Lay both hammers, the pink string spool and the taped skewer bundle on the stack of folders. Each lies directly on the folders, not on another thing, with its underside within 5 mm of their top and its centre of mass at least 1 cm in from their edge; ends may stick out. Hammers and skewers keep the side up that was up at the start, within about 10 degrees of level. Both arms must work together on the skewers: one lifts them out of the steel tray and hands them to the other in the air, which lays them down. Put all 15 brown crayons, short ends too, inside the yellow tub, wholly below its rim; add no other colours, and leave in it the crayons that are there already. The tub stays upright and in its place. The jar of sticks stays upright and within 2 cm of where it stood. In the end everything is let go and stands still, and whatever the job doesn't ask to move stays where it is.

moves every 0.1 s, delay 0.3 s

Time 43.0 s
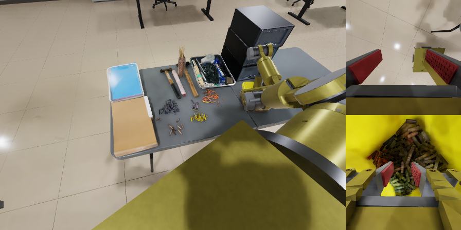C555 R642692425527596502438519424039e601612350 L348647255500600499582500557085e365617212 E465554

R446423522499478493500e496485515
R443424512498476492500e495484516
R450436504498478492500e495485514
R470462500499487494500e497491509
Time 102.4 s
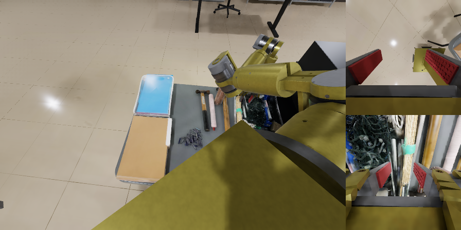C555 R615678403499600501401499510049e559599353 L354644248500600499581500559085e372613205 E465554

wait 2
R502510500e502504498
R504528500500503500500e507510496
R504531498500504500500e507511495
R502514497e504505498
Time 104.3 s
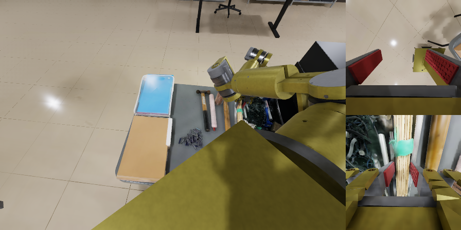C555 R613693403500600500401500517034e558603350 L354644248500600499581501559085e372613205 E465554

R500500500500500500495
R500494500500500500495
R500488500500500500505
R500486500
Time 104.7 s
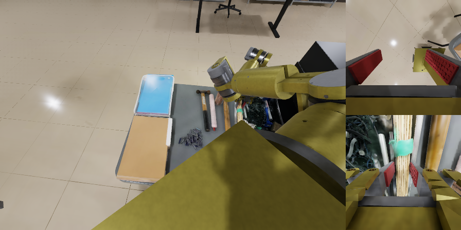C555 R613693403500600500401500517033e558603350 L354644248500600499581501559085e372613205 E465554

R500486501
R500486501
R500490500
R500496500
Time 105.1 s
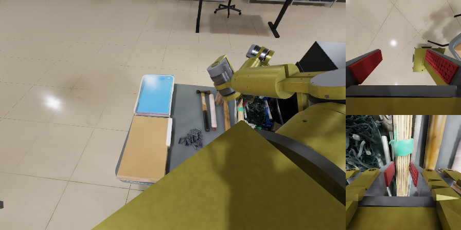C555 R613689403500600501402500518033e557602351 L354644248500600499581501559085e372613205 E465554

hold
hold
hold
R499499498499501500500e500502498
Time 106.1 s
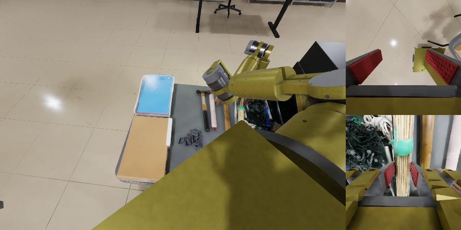C555 R610682398503600497403504525033e555606346 L354644248500600499581500559085e372613205 E465554

R438495452494503501500e493528455
R438496449494501503500e493522457
R447496450494500503500e494517462
R460498458495499503500e496512471
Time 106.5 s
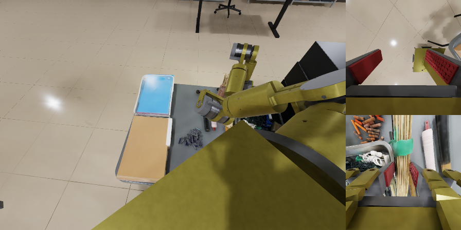C555 R589678382504599490407508535033e552619330 L354644248500600499581500559085e372613205 E465554

R476499473497499502500e498507482
R491500489e499502493
R498500498
hold
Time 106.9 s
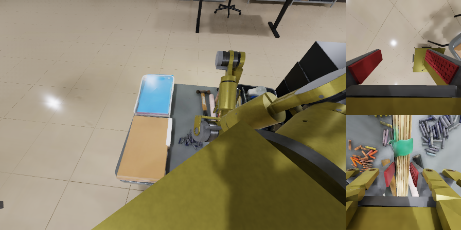C555 R569676363500598482407506535033e550626316 L354644248500600499581500559085e372613205 E465554

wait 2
R497500502500498501500e500499501
R488499509501492502500e499499503
R475497518503484503500e497498505
R462496525505476505500e495496506
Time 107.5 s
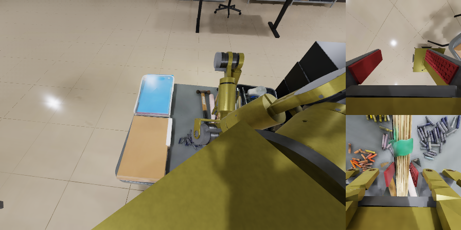C555 R567676361499598481406506535033e550626315 L354644248500600499581500559085e372613205 E465554

R449494528506469507500e494495507
R439492528507464507500e493494509
R427489525508459507500e491493510
R418487517508455507500e490491511
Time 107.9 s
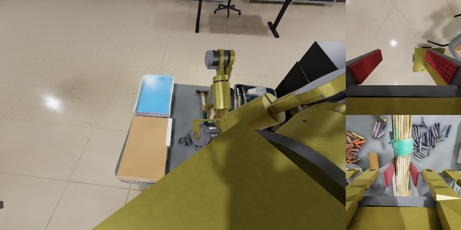C555 R555675369498599486400499506033e549625317 L354644248500600499581500559085e372613205 E465554

R415486507507453506500e489490511
R412485497507450505500e487488511
R415487485507450504500e487488510
R420490474507451503500e487489508
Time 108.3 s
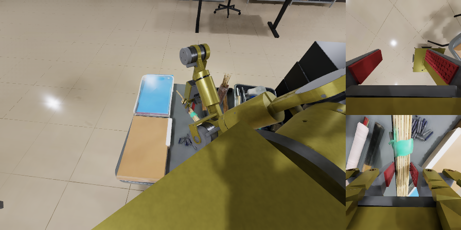C555 R527671377494600494413492452033e546622320 L354644248500600499581500559085e372613205 E465554

R427492465506451502500e486488508
R438496458505453500500e486487508
R447500455505456499500e486487507
R459503455504460497500e487487505
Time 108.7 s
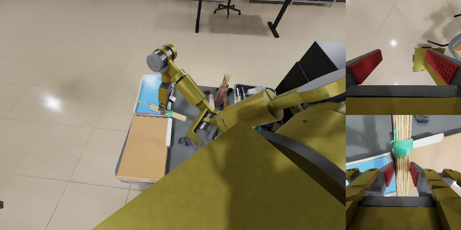C555 R485666369490599498480496402033e539617325 L354644248500600499581500559085e372613205 E465554

R471506458503464496500e487488504
R479508461503468496500e489490502
R486509468503474497500e492492502
R492508476502480497500e494494501
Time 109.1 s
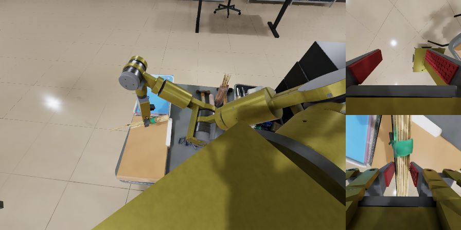C555 R464666350494600498544501410033e533611328 L354644248500600499581500559085e372613205 E465554

R496507482501485497500e494494501
R499504491500492498500e497497501
R499501497500497499500e499499500
hold
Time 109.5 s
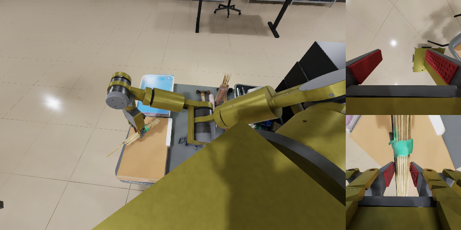C555 R459670337499600500574501432033e530608328 L354644248500600499581500559085e372613205 E465554

hold
hold
hold
L503502506501503500500e501500501
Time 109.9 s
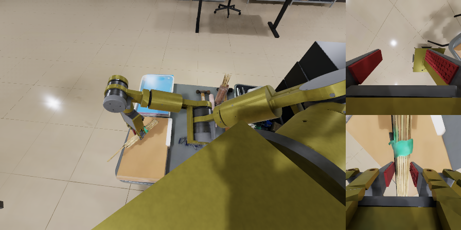C555 R458671335500600500577500436033e529607328 L354644248500600499581500559085e372613206 E465554

L514508523503510499500e506501506
L529514544505518498500e511502512
L546519562507526498500e516503517
L562522573509532498500e521503520
L578522577511536498500e525503522
L592520575512538498500e527502523
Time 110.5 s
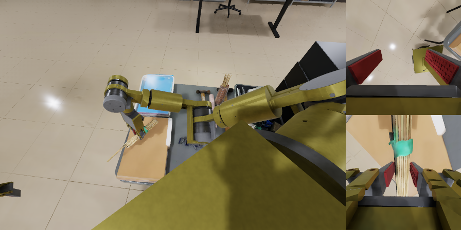C555 R458671335500600500577500436033e529607328 L360647258502600504589497546085e374614208 E465554

L599516566513538499500e528501522
L603512558514536499500e529501520
L599507546514532499500e527500518
L587503533512527499500e523499515
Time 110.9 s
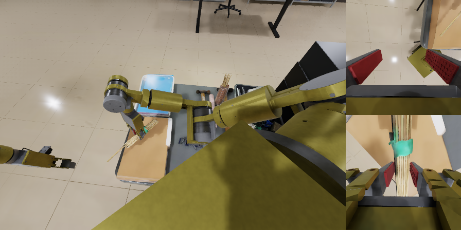C555 R458671335500600500577500436033e529607328 L397657296511597519599492486085e385615218 E465554

L565501520509520499500e518498511
L539500511505512500500e511499507
L513500503501504500500e504499503
L503500501
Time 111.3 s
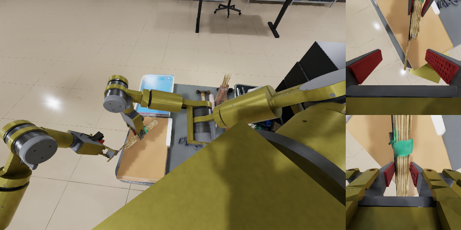C555 R458671335500600500577500436033e529607328 L432659314522593530584497446085e395615225 E465554

hold
hold
hold
L504510504e503502499
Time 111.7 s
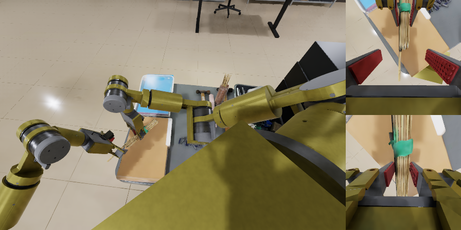C555 R458671335500600500577500436033e529607328 L442660317526592531578499437085e398615226 E465554

L510531511e508506497
L510535510e509506497
L504518503e504503498
L501504500
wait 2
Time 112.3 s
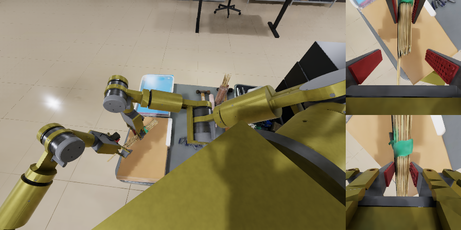C555 R458671335500600500577500436033e529607328 L445670320526592531578499437085e400616226 E465554

hold
L500500500500500500460
L500500500500500500460
L500500500500500500460
L500500500500500500460
L500500500500500500464
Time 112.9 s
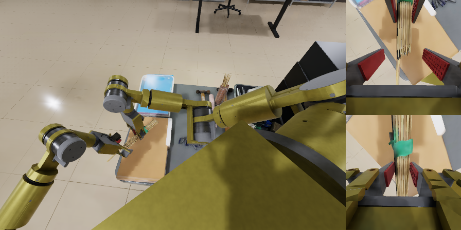C555 R458671335500600500577500436033e529607328 L445670320526592531578499437067e400617226 E465554

L500500500501500500468
L500500500500500500468
L500500500500500500468
hold
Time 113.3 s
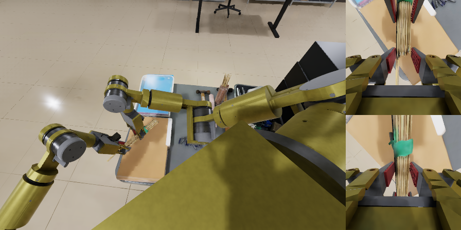C555 R458671335500600500577500436033e529607328 L445670320526592531578499437033e400617226 E465554

hold
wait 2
R501500500500500500518
R500500500500500500518
R500500500500500500515
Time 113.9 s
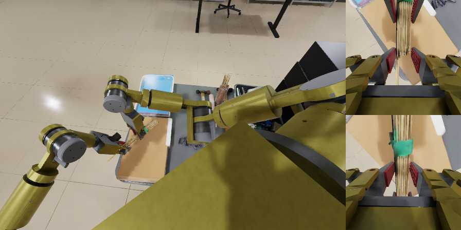C555 R458671335500600500577500436033e529607328 L446670320526591531578499437033e400617226 E465554

hold
hold
hold
hold
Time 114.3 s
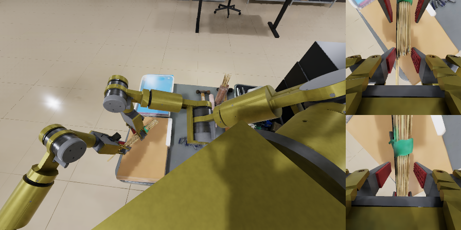C555 R458671335500600500577500436050e529607328 L446670320526591531578499437033e400617226 E465554

R500494500
R500488500
R499486500
R499486500e501488516
R499485500e502486519
R501491504
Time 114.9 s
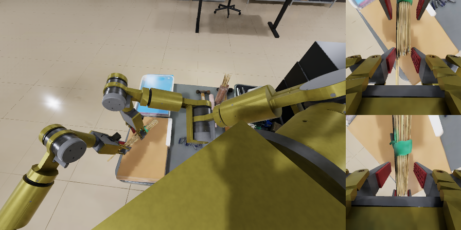C555 R458668335500600500577500437050e528606329 L446670320526591531578499437033e400617226 E465554

R500498501
hold
hold
R518503534501504496500e508495514
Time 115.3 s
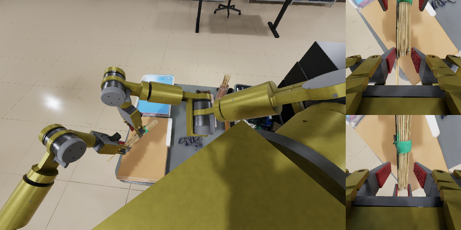C555 R458663335500600500577500437050e529602334 L446670320526591531578499437033e400617226 E465554

R560503604502513489500e526481543
R594493646500521486500e540467560
R559491584499514493500e525478535
R537489547499509498500e517486520
R522494525499504499500e510492511
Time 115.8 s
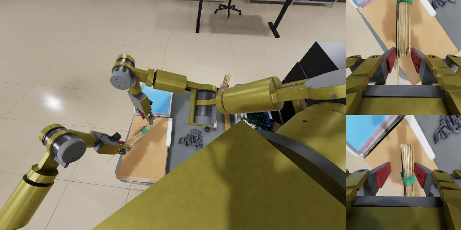C555 R474664363510599500569493428050e534598343 L446670320526591531578499437033e400617226 E465554

R508497510
hold
hold
hold
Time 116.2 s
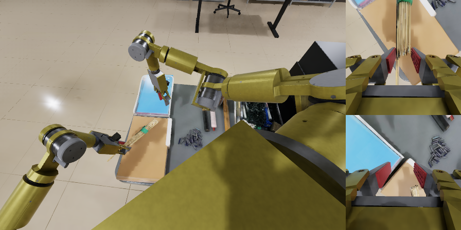C555 R490660384515599498559489420050e542591354 L446670320526591531578499437033e400617226 E465554

R503506507500503501500e503501501
R515521528500510504500e516507505
R535537555501519507500e532514508
R557547575504525508500e544518509
R581551587507528508500e553519508
R600547587509528506500e555516506
